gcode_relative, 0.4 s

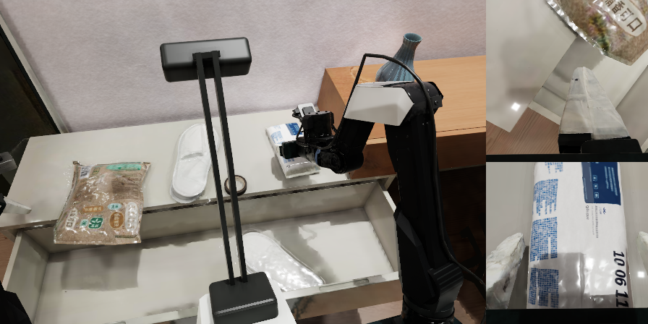R 451 -258 334, 80 1 -60, 2 -100 0, 100. L 364 438 363, 13 -49 -86, -82 -54 19, 0. Camera -119 29 987, 63 -14 -77, -22 -97 0

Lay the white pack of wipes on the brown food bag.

T1 G91 G1 X0.2 Y0.3 Z-27.5 A-0.4 B-0.1 C0.9 S100.7
T2 G91 G1 X0.0 Y0.0 Z0.0 A0.1 B-0.1 C0.1 S0.0
